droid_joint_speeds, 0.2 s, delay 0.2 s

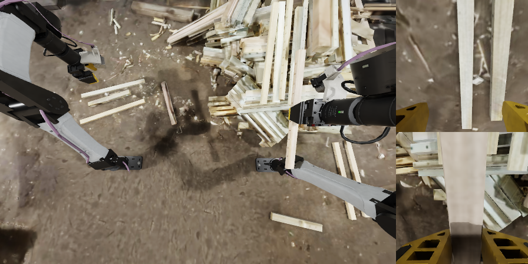R joints 29 70 89 -92 3 26, 189 -306 269, 28 10 -96, 5 -99 -9, 23. L joints 14 130 128 -88 0 87, 425 508 127, 0 0 -100, -96 -29 0, 62. Camera 72 1 606, 16 1 -99, 1 -100 -1

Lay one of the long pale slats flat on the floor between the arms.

[0.78, 0.06, -0.13, 0.01, 0.16, 0.66, 0.90, 0.00, 0.00, 0.00, 0.00, 0.00, 0.00, 0.35]
